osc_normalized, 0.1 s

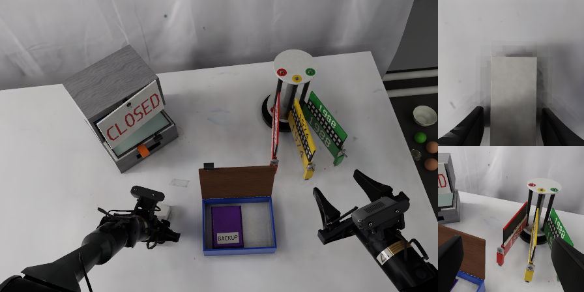R 235 -221 310, 92 29 -25, 30 -95 0, 77. L 297 157 17, 31 -17 -94, -42 -91 2, 49. Camera 3 7 944, 47 -3 -88, -11 -99 -2

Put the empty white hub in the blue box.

[0.000, 0.000, 0.000, 0.000, 0.000, 0.000, -0.54, 0.000, 0.000, -0.002, 0.000, 0.000, 0.000, 0.86]
